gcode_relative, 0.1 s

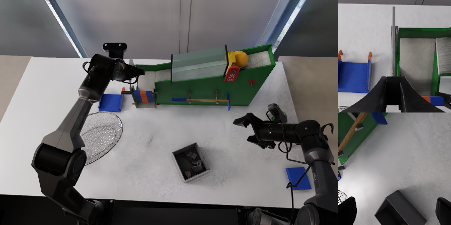R 300 -242 180, 34 52 -78, -41 -66 -62, 90. L 473 208 269, 56 2 -83, 3 -100 0, 14. Camera 3 0 875, 46 5 -89, 6 -100 -2

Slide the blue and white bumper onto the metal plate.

T1 G91 G1 X-1.9 Y-12.5 Z-6.0 A-2.5 B0.2 C1.3 S89.7
T2 G91 G1 X0.3 Y0.1 Z-0.5 A0.0 B0.0 C0.0 S0.0
